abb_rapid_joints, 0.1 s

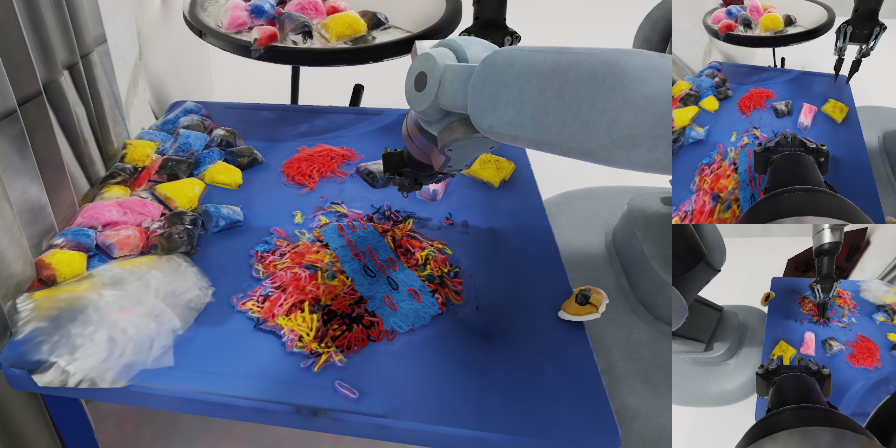R joints -20 15 -55 115 23 -11 -32, 246 -150 85, 0 57 -82, 100 0 0, 29. L joints 18 -44 51 -100 -30 31 24, 366 10 43, 10 -56 -82, -99 -17 0, 7. Camera 420 707 558, 4 -77 -64, -100 -6 1
T_ROB_R: MoveAbsJ [-20.3,14.7,-55.0,114.9,22.7,-11.3,-32.0], vmax, fine, tool0;
T_ROB_R: g_MoveTo 28.6;
T_ROB_L: MoveAbsJ [18.0,-43.8,50.6,-99.7,-29.9,31.2,23.6], vmax, fine, tool0;
T_ROB_L: g_MoveTo 6.7;

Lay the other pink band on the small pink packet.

T_ROB_R: g_MoveTo 30.1;
T_ROB_L: MoveAbsJ [16.2,-49.4,54.2,-100.3,-26.4,33.0,25.7], vmax, fine, tool0;
T_ROB_L: g_MoveTo 0.3;
